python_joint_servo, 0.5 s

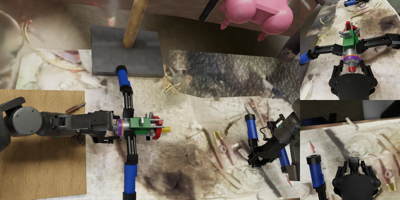R joints 105 72 -131 -95 -14 -62 63, 274 -407 17, -30 2 -95, 12 99 -2, 43. L joints -74 56 111 -91 -43 -21 -30, 396 74 37, 12 -87 -48, -96 1 -27, 51. Camera 154 193 707, 43 -30 -85, -11 -95 28
right.servo_j([1.832, 1.254, -2.293, -1.652, -0.242, -1.088, 1.108])
right.gripper.move(0.043)
left.servo_j([-1.285, 0.969, 1.943, -1.597, -0.758, -0.363, -0.523])
left.gripper.move(0.051)

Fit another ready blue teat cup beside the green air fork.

right.servo_j([1.828, 1.254, -2.291, -1.652, -0.245, -1.087, 1.105])
right.gripper.move(0.000)
left.gripper.move(0.010)
